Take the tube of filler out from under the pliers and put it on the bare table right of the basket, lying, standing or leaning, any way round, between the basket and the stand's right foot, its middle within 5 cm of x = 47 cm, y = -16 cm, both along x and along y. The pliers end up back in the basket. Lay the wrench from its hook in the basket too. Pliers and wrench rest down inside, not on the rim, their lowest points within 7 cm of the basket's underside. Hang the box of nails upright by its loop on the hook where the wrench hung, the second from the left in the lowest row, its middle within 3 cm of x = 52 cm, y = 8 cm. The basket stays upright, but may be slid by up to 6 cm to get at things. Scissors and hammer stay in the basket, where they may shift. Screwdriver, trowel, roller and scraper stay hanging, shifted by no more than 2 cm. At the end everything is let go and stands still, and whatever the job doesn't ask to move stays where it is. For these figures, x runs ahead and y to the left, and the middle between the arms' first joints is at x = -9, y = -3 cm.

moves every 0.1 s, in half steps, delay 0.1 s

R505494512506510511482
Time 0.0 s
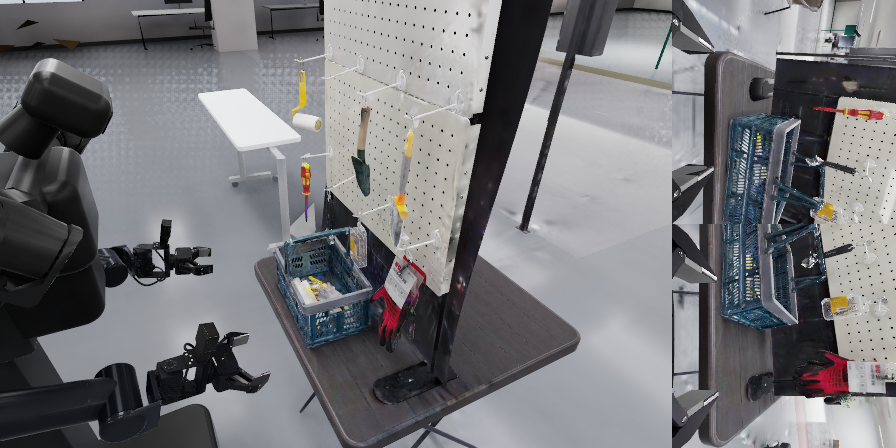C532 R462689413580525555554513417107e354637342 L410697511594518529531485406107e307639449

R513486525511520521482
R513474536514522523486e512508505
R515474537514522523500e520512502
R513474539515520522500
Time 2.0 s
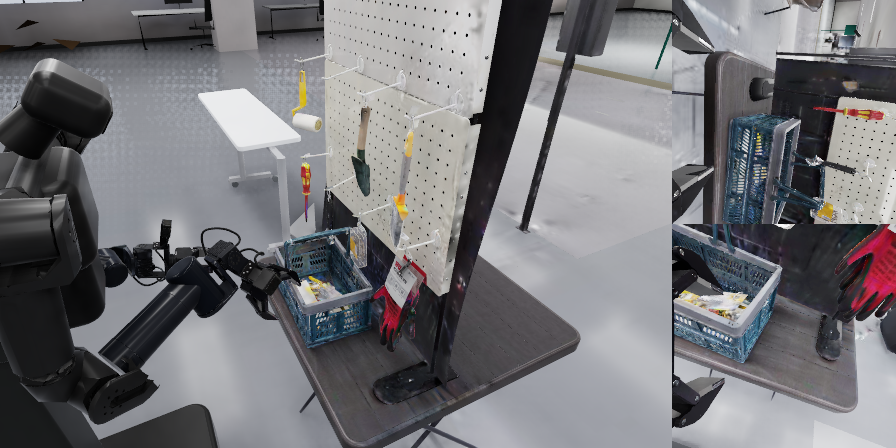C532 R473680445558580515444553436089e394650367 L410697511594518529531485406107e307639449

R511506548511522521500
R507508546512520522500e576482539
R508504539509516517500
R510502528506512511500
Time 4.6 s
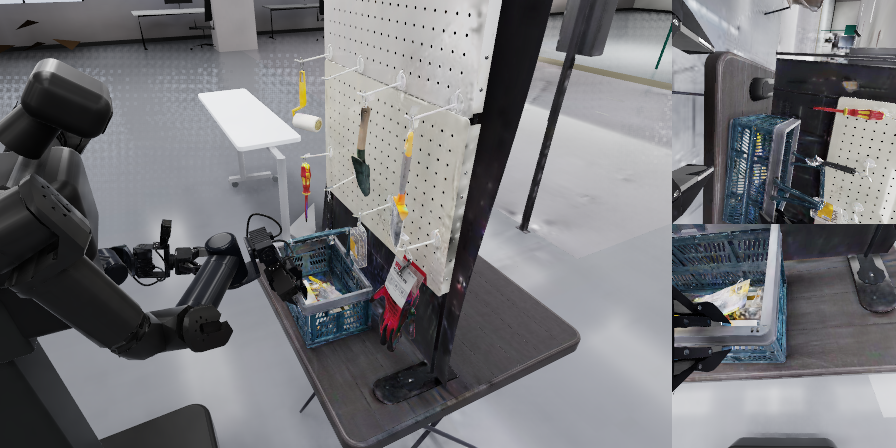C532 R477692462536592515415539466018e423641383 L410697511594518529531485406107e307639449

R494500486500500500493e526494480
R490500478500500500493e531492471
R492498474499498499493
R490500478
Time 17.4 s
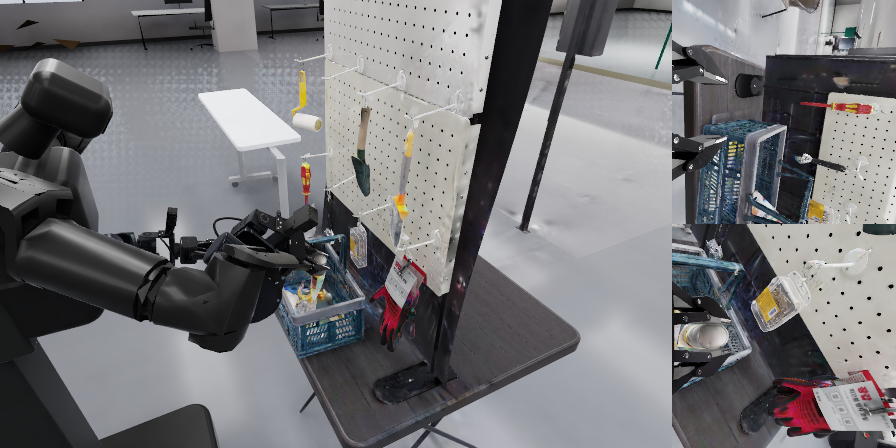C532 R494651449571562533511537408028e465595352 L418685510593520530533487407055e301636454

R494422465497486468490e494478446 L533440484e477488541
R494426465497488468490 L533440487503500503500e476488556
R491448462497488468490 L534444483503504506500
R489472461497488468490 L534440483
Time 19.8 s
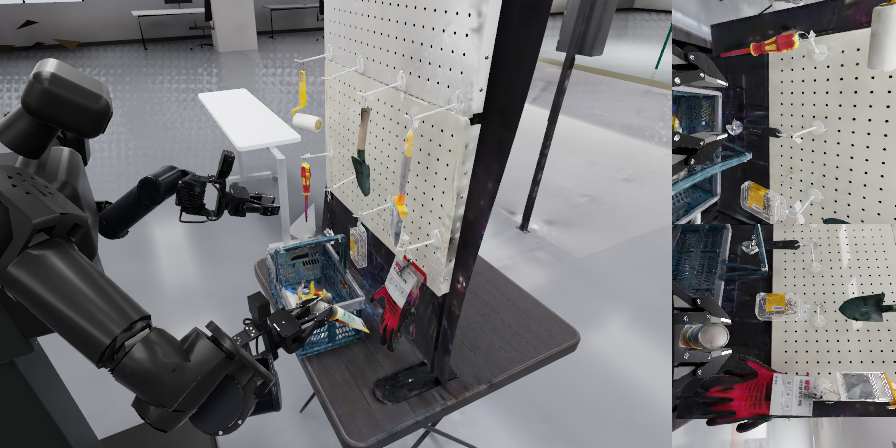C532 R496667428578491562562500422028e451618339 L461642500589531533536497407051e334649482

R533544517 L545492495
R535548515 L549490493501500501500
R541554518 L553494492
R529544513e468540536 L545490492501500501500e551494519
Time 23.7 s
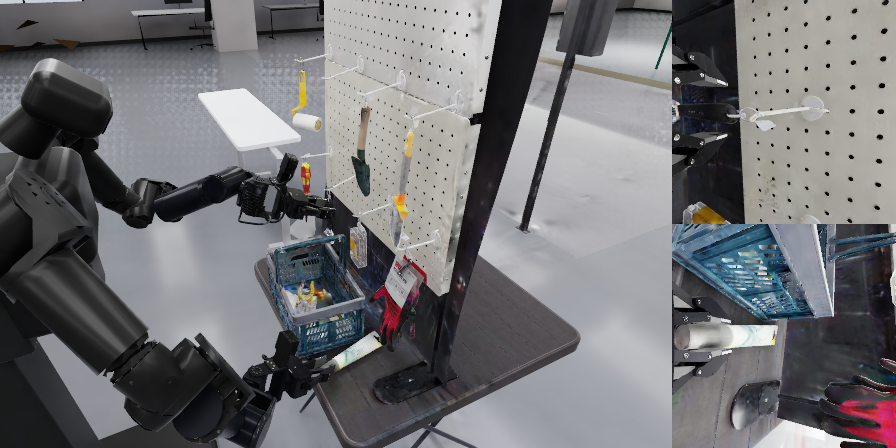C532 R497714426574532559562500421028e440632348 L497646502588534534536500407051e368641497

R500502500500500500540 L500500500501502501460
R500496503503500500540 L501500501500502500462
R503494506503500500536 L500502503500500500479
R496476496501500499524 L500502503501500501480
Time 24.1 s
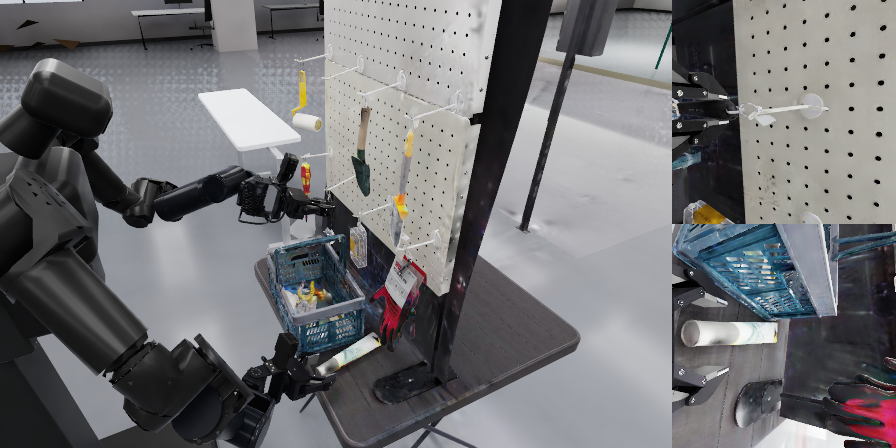C532 R496715425574533558562499421068e440632348 L497646502588534533535500406021e368641497

R489456488501500499513 L499502501501500501480e501492514
R489448485 L486488495e494494516
R489446488 L473476489
R494440495503500500500 L458478481496498499490
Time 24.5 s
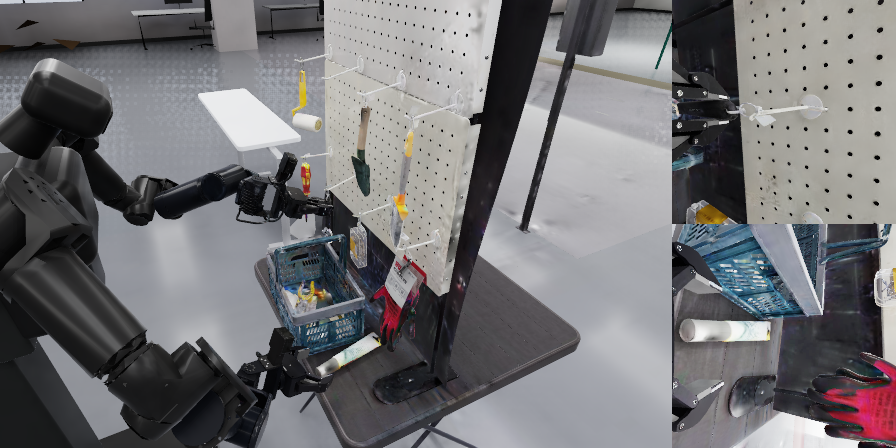C532 R494707423575533558561499421092e444626341 L495645502588534534536501407021e367640499

R501436499503502497500 L449488481492496500490
R507430507504504496500 L455506497483490507490
R513428509504504496500 L465514509474482508490
R513424512504504496500e507472471 L472516516471478509490
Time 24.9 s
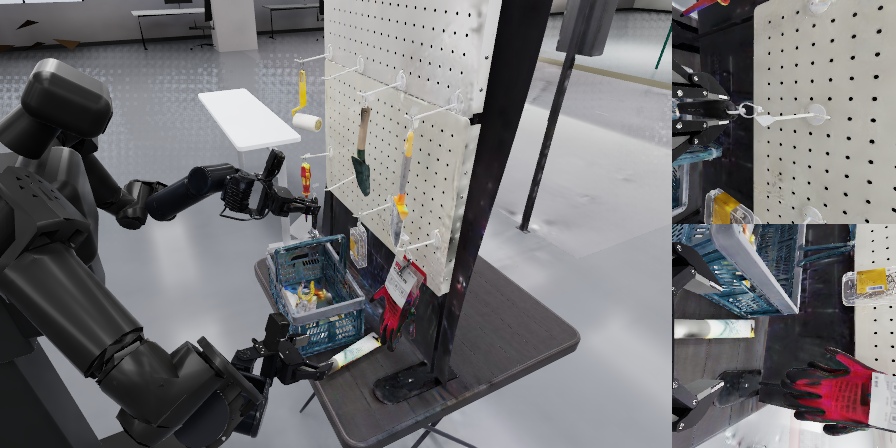C532 R494696422576531557560499420092e447620335 L487644500585539535539497408021e363642497

R513424512505504494500e503476473 L475518515468480509490e503508481
R515426516507506495500 L478520515468478509490e505504488
R514430521506506497500 L480522519471478509490
R514430529507504495500 L483526509468480509490
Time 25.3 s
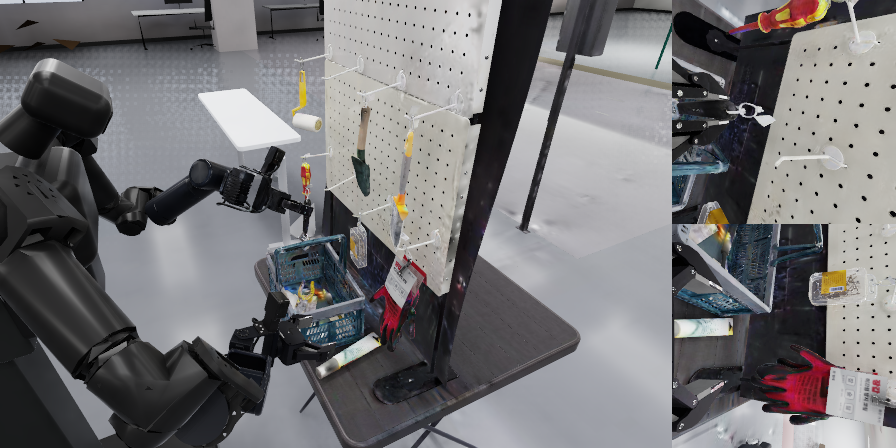C532 R497680424580527554556499417092e449614330 L481649504575555538556480420021e363644492

R513434530504504496500 L483530507468478509490
R512438538504504496500 L489534501468478509490e507500495
R512438546504502496500 L490538496467478510490e505496507
R510444555504502496500 L494544495472480513490
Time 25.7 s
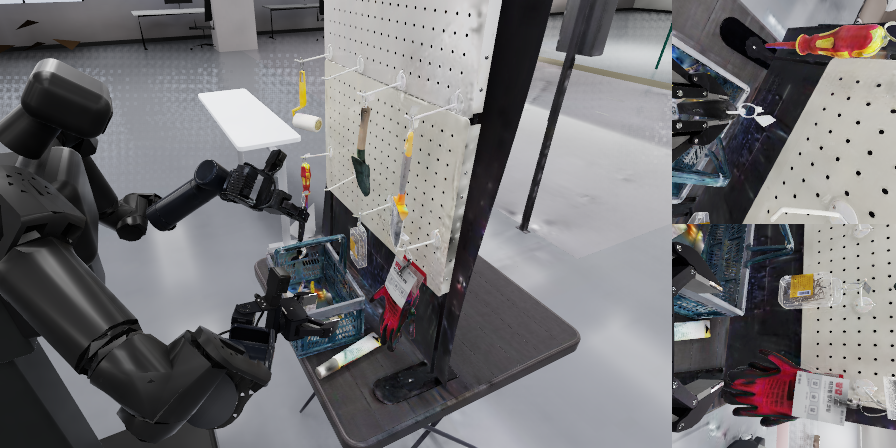C532 R499668430582524552553499416092e452611331 L477656505564569535570467436021e365646487

R510444558506502497500e511504526 L501544487471480511490
R507448561506502497500e510506528 L503544481468480509490e514498491
R509450559 L503544484468478509490e510496501
R506452562503502497500 L499548486471480511490
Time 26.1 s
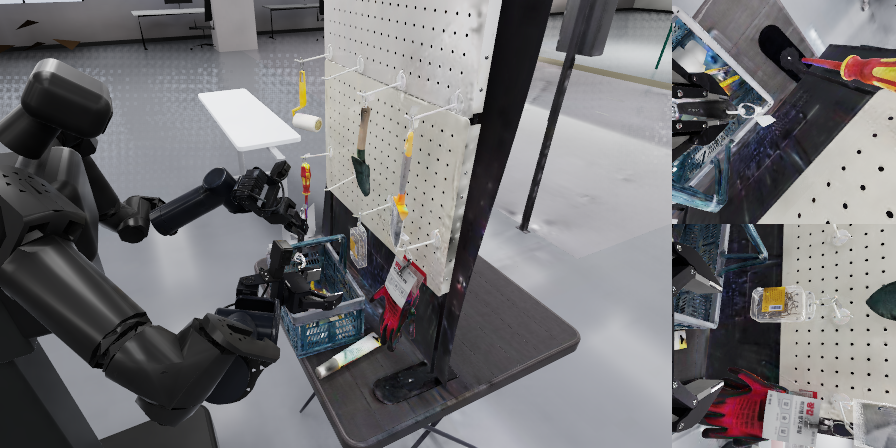C532 R501659441584521550552499414092e455610337 L476667503553581527581462457021e368646484

R510444560504502496500 L502548483469480510490
R513454557 L506546481468478509490
R521462548503502497500 L506548481469478510490e516492506
R526474543 L510550480469478510490e518490516
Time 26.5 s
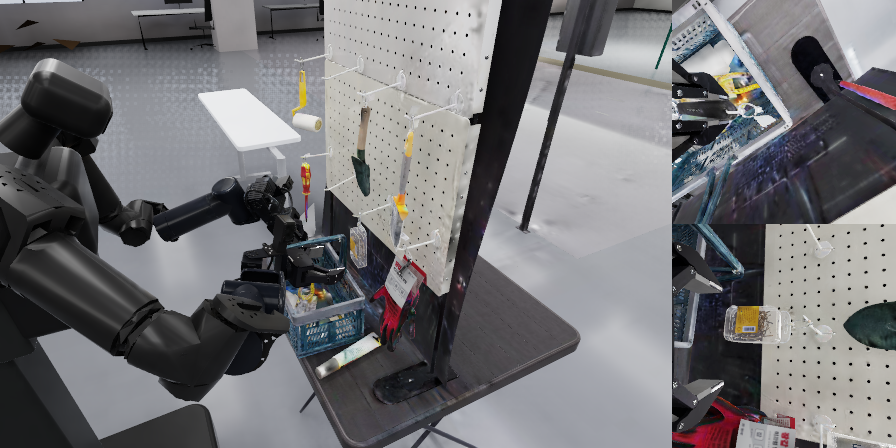C532 R503650452585519550551500414092e458610345 L476678500542589516590461479021e371645481

R529482540 L511552488472480513490
R536490532 L518554484469480510490
R538492529e499512526 L523554480468480509490
R540498525e497514524 L521558486475484507490e529482515
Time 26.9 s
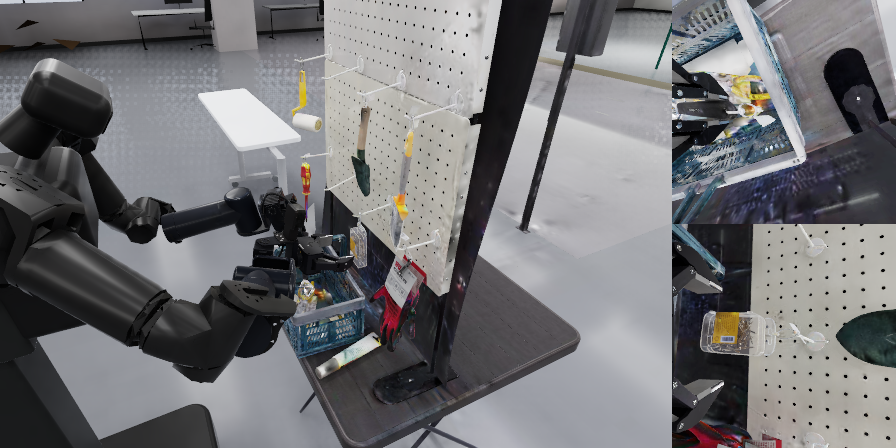C532 R509648459585518549550500414092e459610352 L478690497533594502594467501021e376643481

R534504519 L518552492485488505490e521482527
R525504514 L509542502496494504490
R519502512 L510532501
R516500512 L508528500
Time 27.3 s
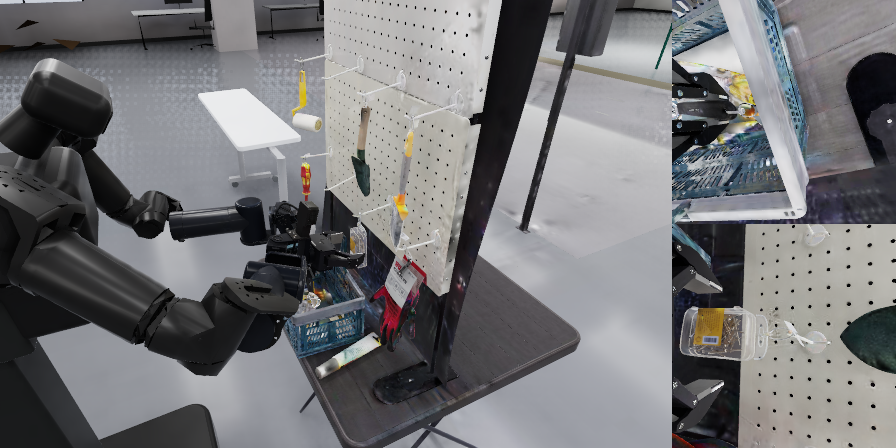C532 R515649463585518549550500413092e459611355 L481702495530595495595471511021e380641484

R515498511 L508522497e508488524
R512496508 L507516495e506488529
R510496507 L503514508
R509496505 L503512506
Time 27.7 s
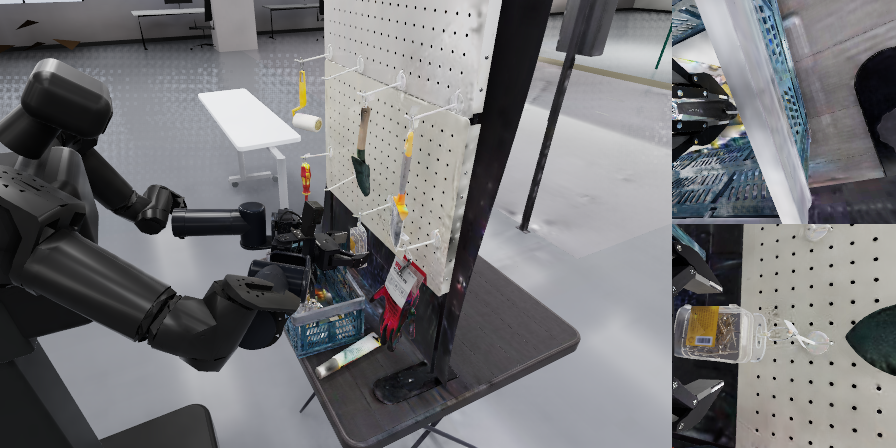C532 R517649464585519549550499413092e459612357 L482707495530595494595471512021e381639486

R507496507 L504510501
R507496507 L506508500e508490518
R507496507 L506508497e508488521
R507496507 L503506506
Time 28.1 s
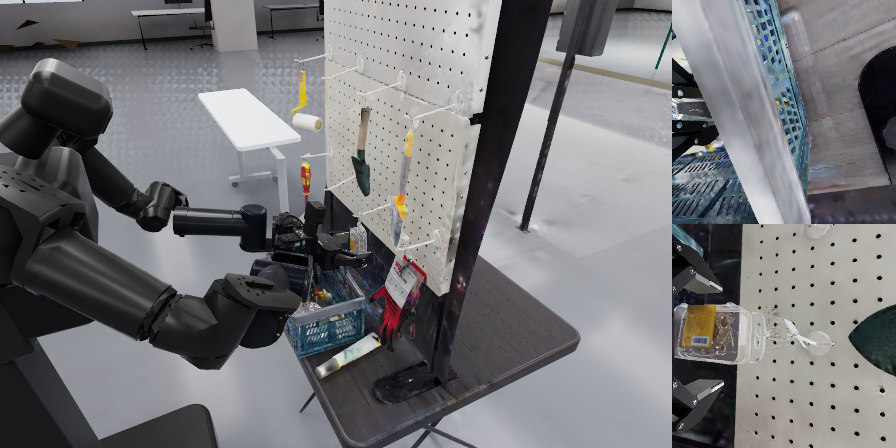C532 R518650465585519549550499413092e459612358 L482710495530595493595471512021e382638488

R504494504 L504500504
R502494504 L504496501
R502494504 L504494498
R501494501 L504496498
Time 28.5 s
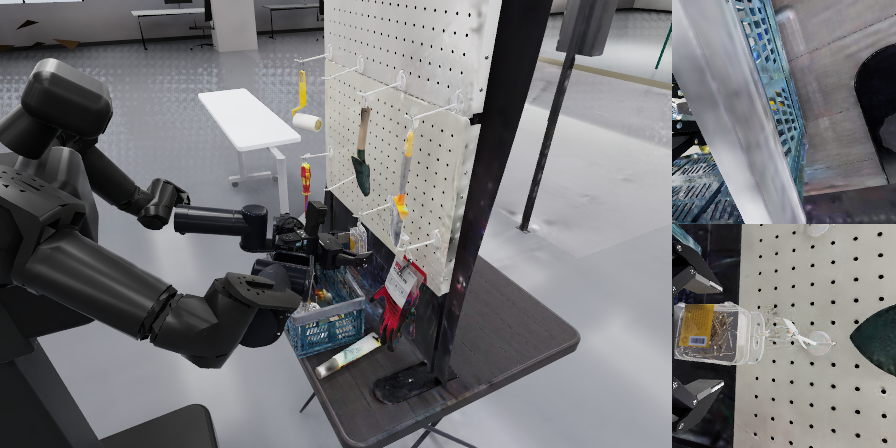C532 R519650465585519549550499413092e459612359 L482711495530595495595471511021e383637489

R501494501 L504496498
R500496503
hold
hold
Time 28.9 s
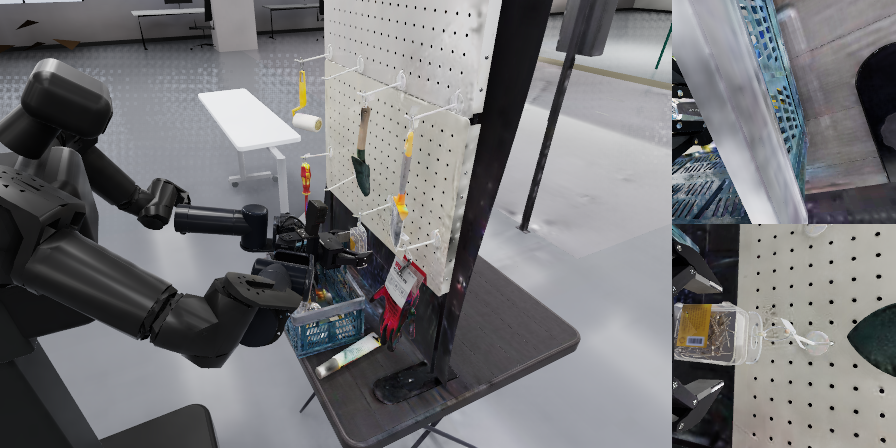C532 R519649465585518549550500413092e459612359 L482710495530595494595471511021e383637489

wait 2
L500506500
L501512501
L500512500
L503510497
L504512496e511488512
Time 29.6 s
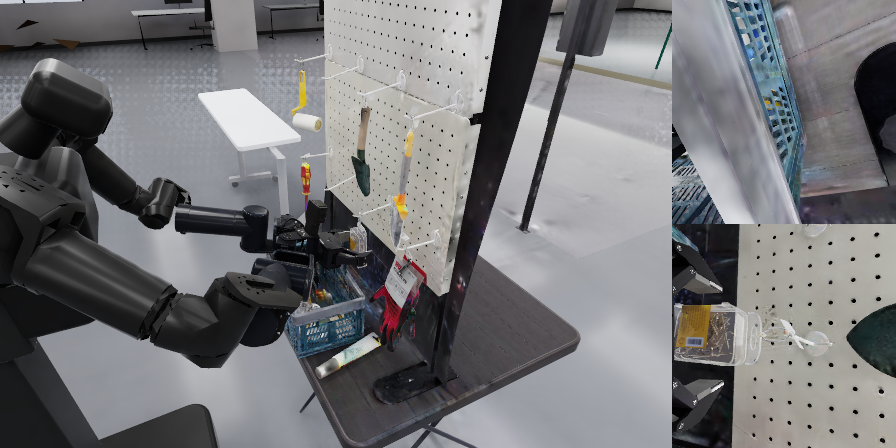C532 R519649465585518549550500413092e459612359 L482712496530595495595471512021e384637489

L503510497e508488515
L500510508501502501490
L502512507
L501510501
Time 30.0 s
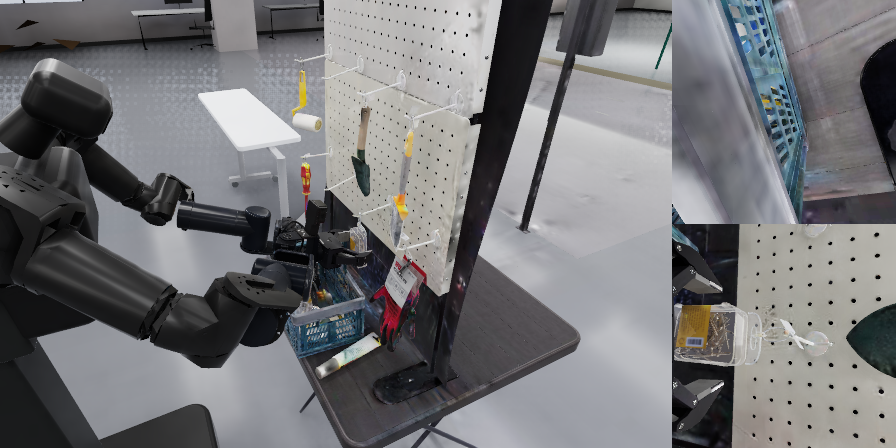C532 R519649466585518549550500413092e459612359 L483715496530595494595471512021e385635491

L501504496
L501500496
hold
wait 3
R500500500501500499460 L500500497500500500520
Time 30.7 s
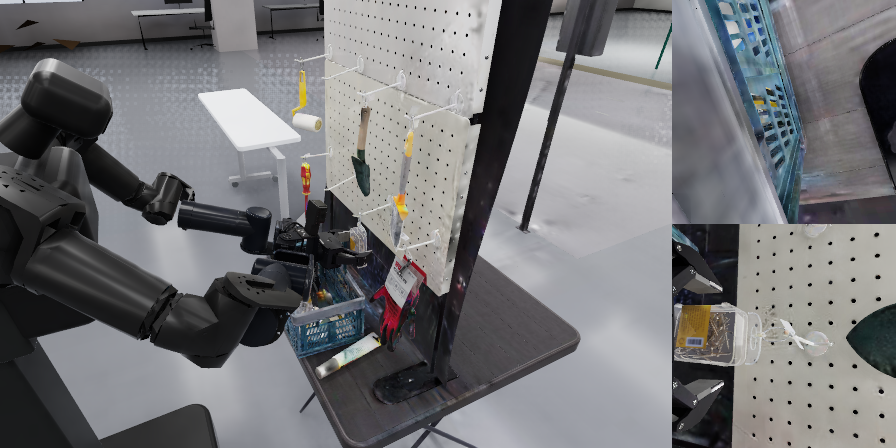C532 R519649466585518549550500413092e459612359 L483716496530595494595471512021e386635491

R500500500501500499460 L501500499500500500520
R501504499500502500460 L500502500500500500516
R500504497500502500460
R499504499500500500460
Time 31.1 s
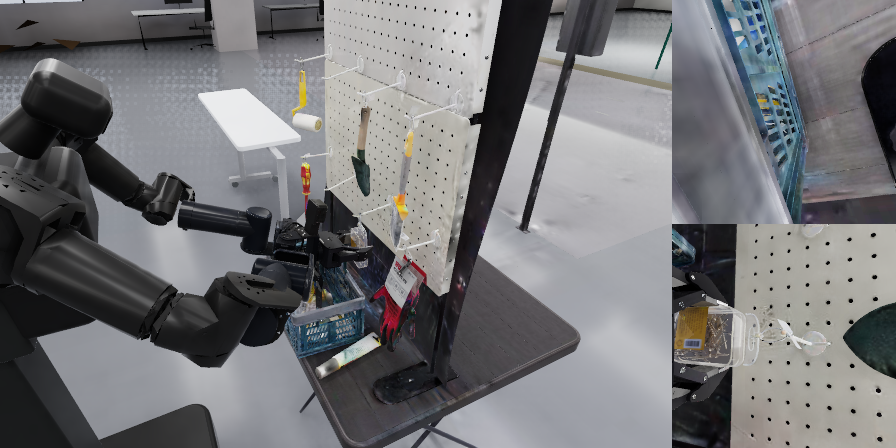C532 R519649466585517549550500413063e459612359 L483715496530595493595471512039e386634491

R499504499500500500460
hold
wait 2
L490472502
L482442502
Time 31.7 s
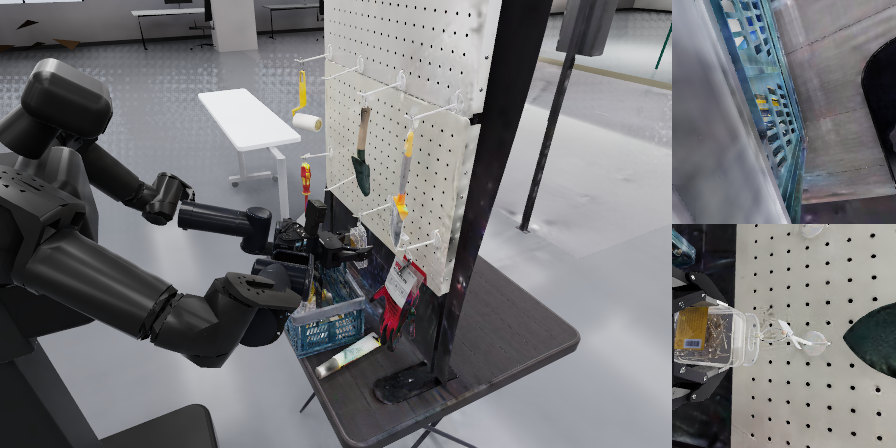C532 R519649466585517549550501413063e459612359 L483714495530595493595471511039e385635491

L479438508
L475440510
L474438511501500499500
L478442510
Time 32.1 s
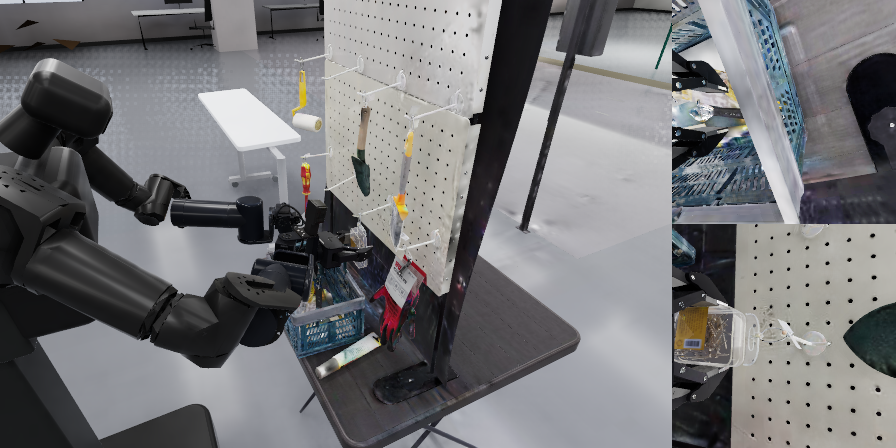C532 R519649466585517549550501413063e459612359 L479701496530595493595471511039e378637496

R497492497 L474444514510506492500e457498542
R496482496 L470440519516514488500e446494551
R496480496 L471458517517512491500
R484480494 L471460517517512491500
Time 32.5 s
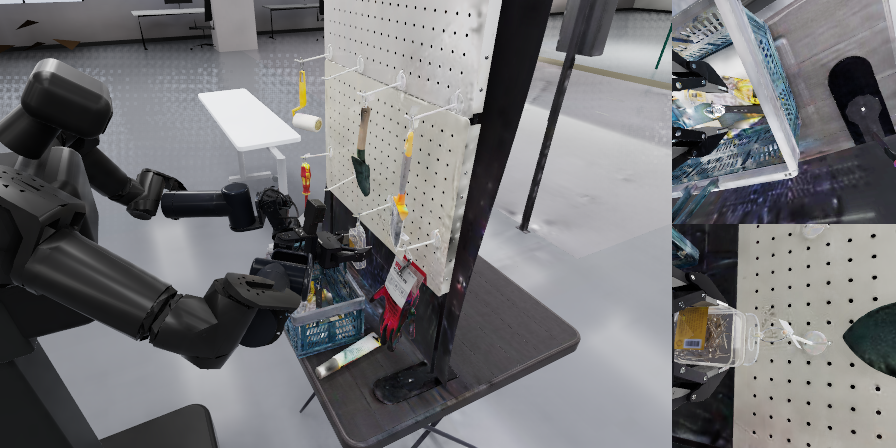C532 R518648465585518549549500413063e459612358 L475688499536593498593464503039e369637503

R471480490 L466450517519518488500
R476484494 L473462518515512489500
R474484496 L471466520516514488500
R464480495 L466460520522520485500
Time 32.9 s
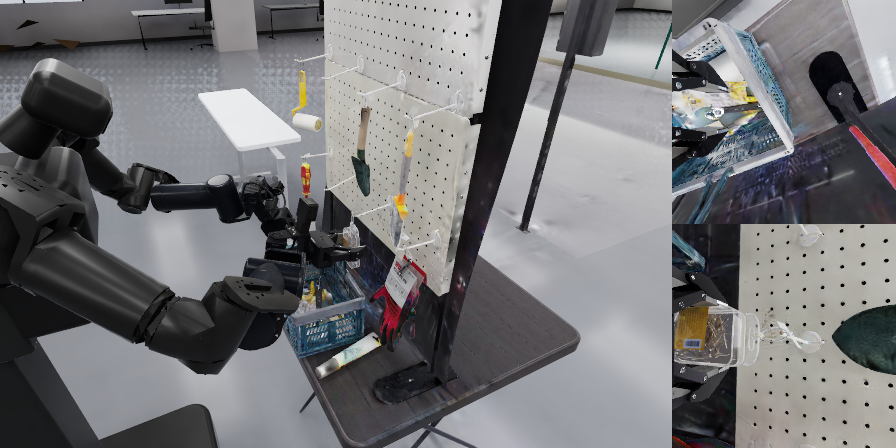C532 R514646463586518548549500413063e459611355 L470679502544590505589456489039e360635509

R458472514 L462460527525522485500
R459466530 L459468525525522485500
R460462547 L459476525525522485500
R463464556 L457482523525522487500
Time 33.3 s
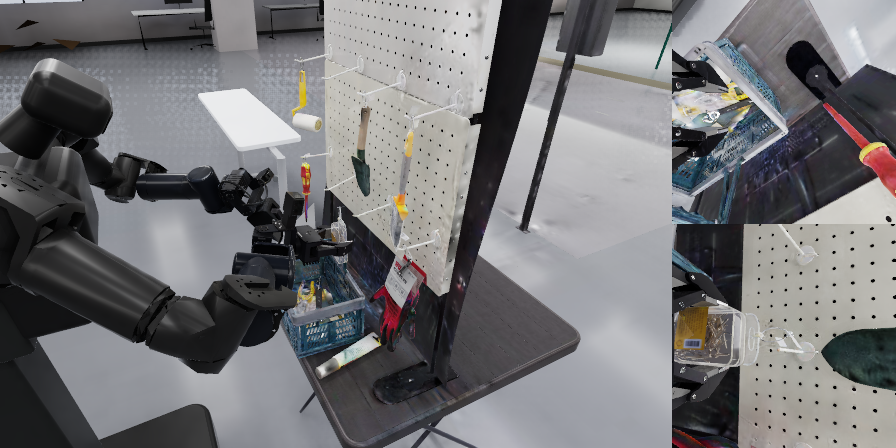C532 R506643465586518548549500413063e459611357 L464671506557581511579449466039e348631517

R465470566e493516550 L457484523525522487500
R469476567e487520556 L459486525526522486500
R471488565 L457490523525522487500
R472490567 L457492521525524487500
